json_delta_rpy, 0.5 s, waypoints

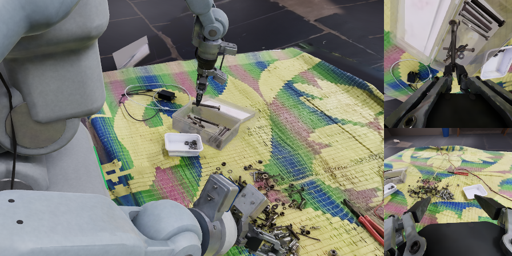R 295 -318 234, 77 24 -59, 29 -96 -2, 101. L 445 333 103, -15 6 -99, -45 -89 1, 9. Camera -22 -692 809, 32 74 -59, 92 -40 0

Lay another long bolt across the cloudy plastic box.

{"left": {"position": {"x": 17.4, "y": -82.2, "z": -3.8}, "rotation": {"roll": -4.0, "pitch": -4.1, "yaw": 33.3}, "grip": 0.00}}
